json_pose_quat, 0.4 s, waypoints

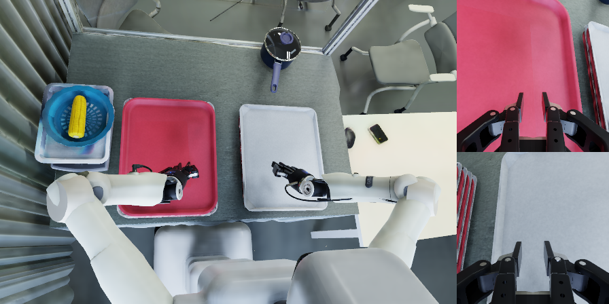R 401 -202 124, 59 26 -77, -2 -94 -34, 29. L 402 143 120, 57 -29 -77, -2 -94 34, 29. Camera 151 201 1140, 28 -20 -94, -5 -98 19
{"right": {"position": [0.401, -0.202, 0.124], "rotation": [0.160, -0.938, 0.061, -0.302], "gripper": 0.029}, "left": {"position": [0.402, 0.143, 0.120], "rotation": [0.167, 0.940, 0.043, 0.295], "gripper": 0.029}}

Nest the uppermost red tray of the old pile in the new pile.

{"right": {"position": [0.398, -0.047, 0.122], "rotation": [0.164, -0.938, 0.058, -0.300], "gripper": 0.030}, "left": {"position": [0.402, 0.297, 0.121], "rotation": [0.165, 0.940, 0.047, 0.297], "gripper": 0.030}}
